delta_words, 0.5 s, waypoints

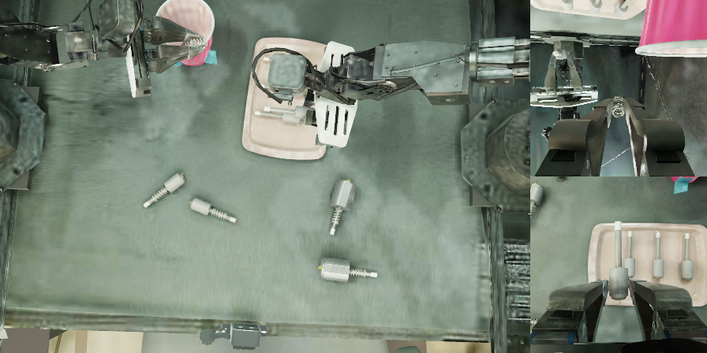R 70 815 259, -38 92 4, 11 0 99, 21. L -102 759 351, 96 24 16, -17 1 99, 10. Camera 930, 0 98 19, 100 0 0

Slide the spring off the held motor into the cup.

R right 9 down 58 near 9 cw 1 tipright 3 close 12 L left 21 down 14 away 42 tipnear 1 ccw 6 tipleft 4 close 10
